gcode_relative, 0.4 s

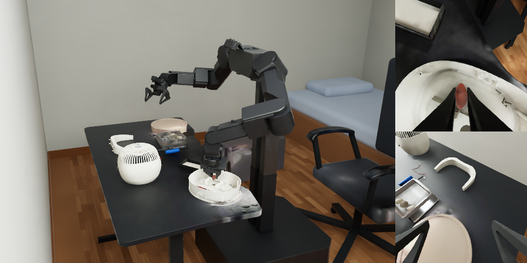R 374 -428 174, 61 50 -61, 63 -77 1, 99. L 310 326 42, -21 -38 -90, -86 51 -2, 17. Camera 908 1746 802, -32 -88 -34, -94 35 0

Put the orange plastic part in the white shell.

T1 G91 G1 X0.0 Y0.0 Z0.0 A0.0 B0.0 C0.0 S98.9
T2 G91 G1 X0.3 Y-0.3 Z-0.1 A0.0 B0.0 C0.0 S9.8
